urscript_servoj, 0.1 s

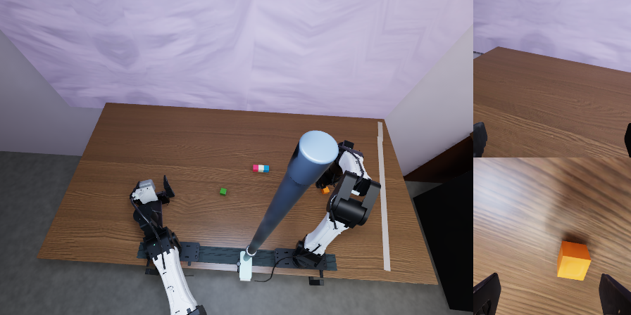R joints -22 109 75 -56 0 -46, 316 -373 72, -1 1 -100, 42 -91 -2, 64. L joints 30 4 4 -8 14 -1, 223 336 206, 95 29 -11, 29 -95 7, 96. Camera -100 18 1009, 49 1 -87, 5 -100 2
servoj([-0.3823, 1.9081, 1.3043, -0.9842, -0.0012, -0.8080]) # right
rq_move(84) # right
servoj([0.5162, 0.0686, 0.0723, -0.1311, 0.2373, -0.0247]) # left
rq_move(0) # left

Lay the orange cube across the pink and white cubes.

servoj([-0.4185, 1.9133, 1.3115, -0.9846, 0.0018, -0.7809]) # right
rq_move(82) # right
